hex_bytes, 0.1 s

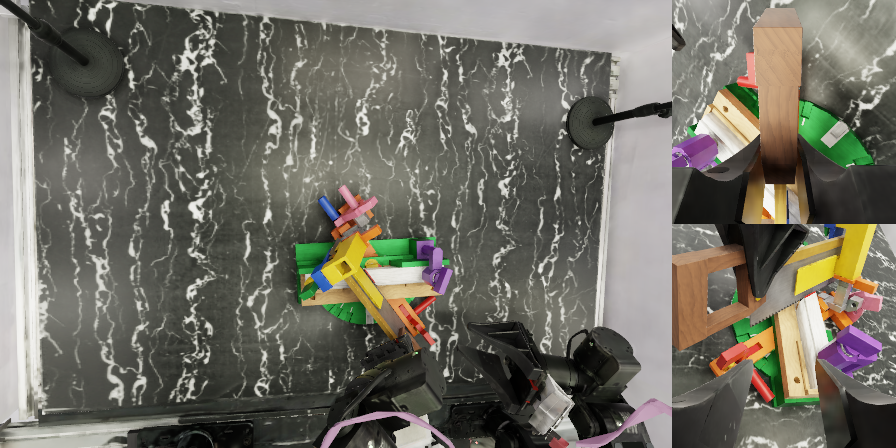R 334 578 -241, -97 15 19, 11 -45 89, 49. L 225 611 -251, 63 77 -15, -71 47 -53, 18. Camera 723, 18 98 -7, 98 -18 0

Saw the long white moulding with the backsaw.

8008008008008008007807C98027E68047FD7F9FFF
